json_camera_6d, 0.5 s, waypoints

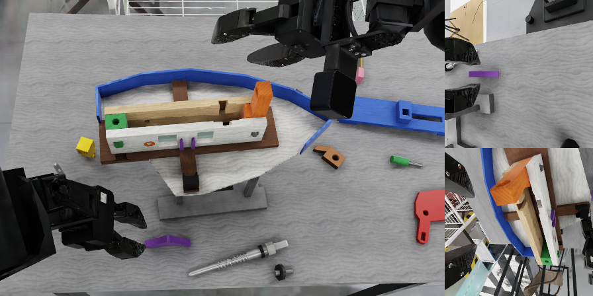R 13 -146 701, -69 7 72, -72 -22 -66, 73. L -138 150 797, 39 35 85, -5 -91 40, 30. Camera 867, 8 -40 -91
{"right": {"position": [0.013, -0.146, 0.701], "rotation": [-0.116, 0.973, -0.199, -0.718, -0.221, -0.660], "gripper": 0.073}, "left": {"position": [-0.138, 0.150, 0.797], "rotation": [-0.920, 0.202, 0.335, -0.055, -0.914, 0.401], "gripper": 0.030}}

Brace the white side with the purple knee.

{"right": {"position": [0.013, -0.146, 0.701], "rotation": [-0.116, 0.973, -0.200, -0.718, -0.221, -0.660], "gripper": 0.073}, "left": {"position": [-0.121, 0.166, 0.835], "rotation": [-0.920, 0.203, 0.335, -0.055, -0.914, 0.402], "gripper": 0.030}}
